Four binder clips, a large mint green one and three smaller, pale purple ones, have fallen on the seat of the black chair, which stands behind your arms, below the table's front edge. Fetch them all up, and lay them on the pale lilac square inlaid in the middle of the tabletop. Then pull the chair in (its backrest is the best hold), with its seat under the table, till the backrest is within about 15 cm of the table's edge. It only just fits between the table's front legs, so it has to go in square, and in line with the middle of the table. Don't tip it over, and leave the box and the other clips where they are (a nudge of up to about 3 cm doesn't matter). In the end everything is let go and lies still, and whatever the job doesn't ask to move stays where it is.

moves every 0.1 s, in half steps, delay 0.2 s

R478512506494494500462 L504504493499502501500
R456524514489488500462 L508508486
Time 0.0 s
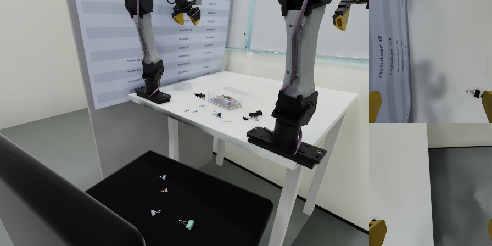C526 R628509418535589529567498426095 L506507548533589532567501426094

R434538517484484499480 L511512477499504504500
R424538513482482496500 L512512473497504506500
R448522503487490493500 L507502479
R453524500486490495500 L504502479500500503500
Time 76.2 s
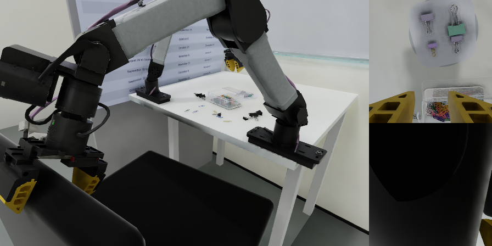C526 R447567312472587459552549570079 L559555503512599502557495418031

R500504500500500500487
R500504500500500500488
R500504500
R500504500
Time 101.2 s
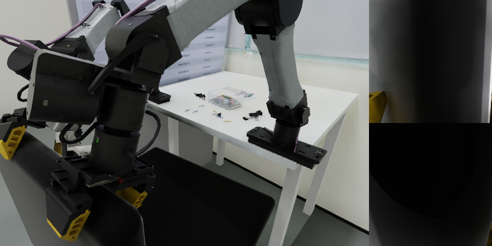C526 R469568303476593474558536573073 L425565339490571430453435440084

R511494610517542483490 L500450552501514493490
R511496610518542481490 L500450552501514493490
R511496610518544481490 L500452552501514493490
R511496610518544481490 L500452552503514491490
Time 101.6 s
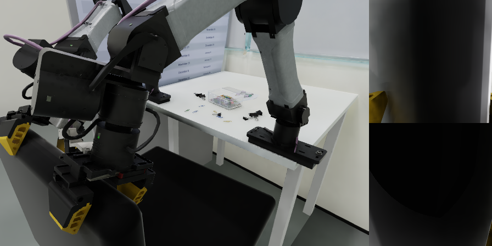C526 R469568306475593474559536572073 L425565342489571430453435441084

R513496611518542481490 L501454554503514491490
R514496613518542481490 L503454555503514491490
R514496613518544481490 L503456558503514491490
R516496614518544481490 L503456558503514491490
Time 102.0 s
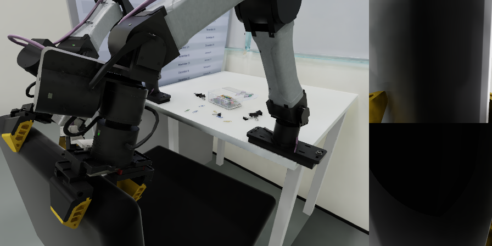C526 R468568308475593474560536572073 L425565344488571430452434442083

R516496614518544481490 L503458555503514491490
R516498611518544481490 L504458554503514491490
R517496610518542481490 L503458552503512491490
R512498592517534485490 L503468547504510493490
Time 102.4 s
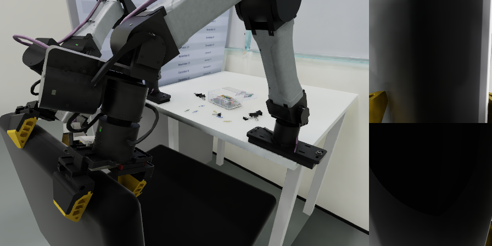C526 R468568310475593473561537571073 L425565347487570430451434443083

R508500576515528487490 L501478542507508493490
R508500573514526488490 L501480540508508494490
R504502565512522490490 L502486538508506494490
R504502559511520491490 L501490540510506496490
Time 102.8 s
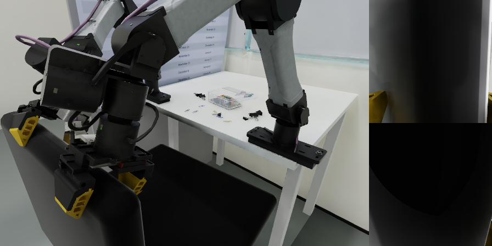C526 R467568311474593473561537570073 L425565349487570430451434443082

R504504554511516491490 L501494540510504496490
R503504549511514494490 L501498540510504496490
R500504544510512496490 L502502538511504497490
R500504538508508497490 L501506540511502497490
R497504533507506498490 L501510540513502498490
R497504533507506498490 L501510540513502498490
R497504533507506498490 L501510540513502498490
R497504533507506498490 L501510540513502498490
R497504533507506498490 L501510540513502498490
R497504533507506498490 L501510540513502498490
R497504533507506498490 L501510540513502498490
R497504533507506498490 L501510540513502498490
R497504533507506498490 L501510540513502498490
R497504533507506498490 L501510540513502498490
R497504533507506498490 L501510540513502498490
R497504533507506498490 L501510540513502498490
R497504533507506498490 L501510540513502498490
R497504533507506498490 L501510540513502498490
R497504533507506498490 L501510540513502498490
R498502520504504498490 L501506523507502498490
R499502507501502499490 L502502510503500500490
R500500500500500500490 L500500500500500500490
R497500503500500500523 L501500501500500500514
R497498506500500500523 L499500504501502501513
R497498506500500500521 L499500504501502499510
R506502511 L500506511504502496500
R510506512507500496500 L500506511504502496500
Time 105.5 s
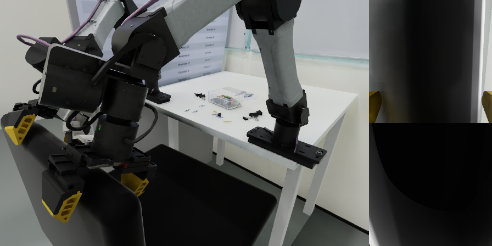C526 R466567310472592471560540569094 L425564347486569429453432444094

R512506514508500494500 L500506511506502494500
R513502512513504498500 L499504510514506497500
R514496511518506504500 L497502509523512499500
R514494508524512512500 L496504507534518502500
R514492505529516519500 L492504509541524506500
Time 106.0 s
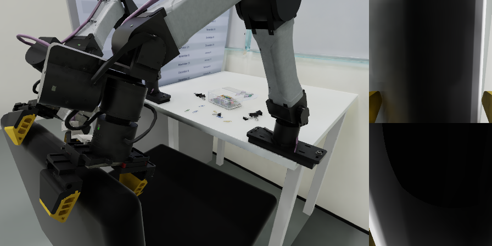C526 R466567310472592472560540569094 L425564347485570430453433443094

R511490503532518525500 L490508510543528507500
R502484504530520529500 L489510512540530510500
R492478509523518528500 L489508514530524509500
R488480513518516525500 L489510517523522508500
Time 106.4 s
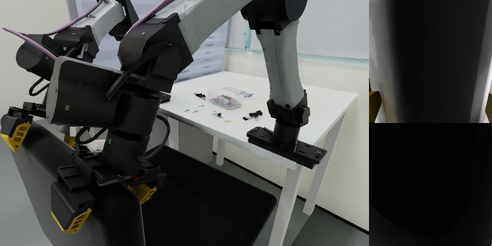C526 R470570309467593484560534573094 L425565346477581447450443434095

R489484514516516521500 L488514519520520505500
R489482512512514517492 L489514517516516504492
R490480507509510514492 L489512517513512501492
R493482507506508511495 L490510516506508500495
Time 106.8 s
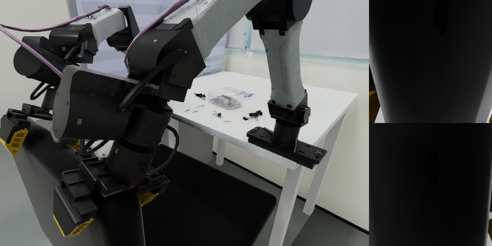C526 R469571309459591493561533573093 L425566345470585458448448432093

R493482507504506510500 L493506513504506498500
R496484507504506507500 L493506513504506498500
R497484506504506507500 L492506512504506498500
R497484506504506507490 L492506512504506498489
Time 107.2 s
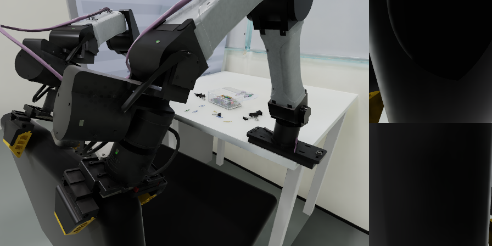C526 R469571309457590495561533572087 L426567346468586460448449432088

R497484506503504506490 L493506513504504498489
R497486503502502504494 L492504509503502500493
R499488501 L490502507
R500490500 L490502507
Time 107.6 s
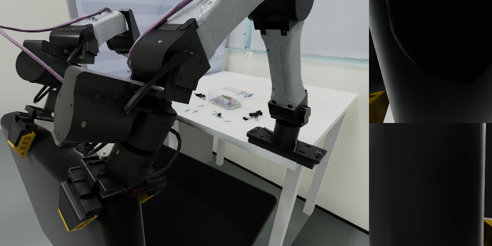C526 R468570310455589498562533572077 L426567346469587461446450432080

R501492499 L490502507
R501496499499498499489 L492502506501502501487
R501500499499498499489 L492502506
R503502497499500499494 L492502506
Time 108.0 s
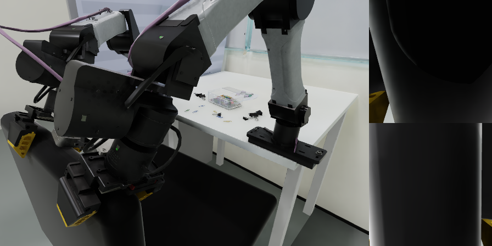C526 R468569310453588498562534571075 L426567346469587461446450432080

R503502497499500499495 L492502506
R501500499499500499495 L492502506
R501502499499498499460 L492502506
L492502506
L492502506
